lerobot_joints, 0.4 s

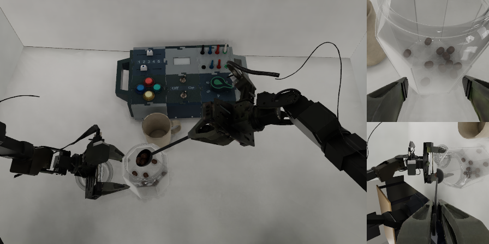R joints 20 -7 33 61 58 -15, 279 -27 278, 1 80 -60, 6 -60 -80, 3. L joints 5 26 50 -80 56 161, 271 148 56, 6 -80 -59, -100 -10 2, 66. Camera -4 -13 869, 47 1 -88, 3 -100 0
{"right_j1.pos": 19.6, "right_j2.pos": -6.6, "right_j3.pos": 33.0, "right_j4.pos": 60.7, "right_j5.pos": 58.0, "right_j6.pos": -15.2, "right_grip.pos": 4, "left_j1.pos": 4.6, "left_j2.pos": 25.5, "left_j3.pos": 49.8, "left_j4.pos": -79.9, "left_j5.pos": 55.5, "left_j6.pos": 161.0, "left_grip.pos": 99}

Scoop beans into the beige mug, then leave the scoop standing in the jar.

{"right_j1.pos": 19.5, "right_j2.pos": -5.8, "right_j3.pos": 32.8, "right_j4.pos": 61.0, "right_j5.pos": 58.1, "right_j6.pos": -15.5, "right_grip.pos": 0, "left_j1.pos": 4.6, "left_j2.pos": 25.5, "left_j3.pos": 49.8, "left_j4.pos": -79.9, "left_j5.pos": 55.5, "left_j6.pos": 161.0, "left_grip.pos": 100}
